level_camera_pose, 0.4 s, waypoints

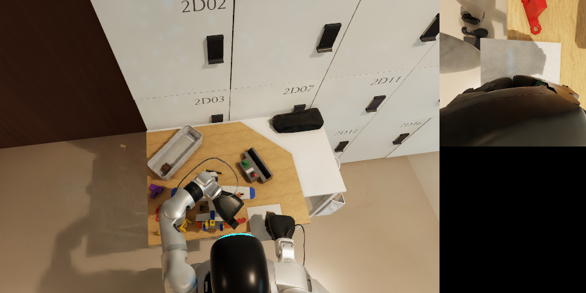R 173 1067 234, -36 92 14, -13 -20 97, 0, tips -27 81 126, -24 86 121, -56 43 54. L 16 1010 259, 1 100 0, 61 0 -79, 39, tips 8 61 131, 5 106 133, 43 42 58. Camera 1115, 0 88 47, 100 0 0
R543767308464592514487480597000t500500500i500500500m500500500 L504752315501600500561500421039t500500500i500500500m500500500

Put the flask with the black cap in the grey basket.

R543767308464592513487481597000 L504754315501600501561501421036i500499500
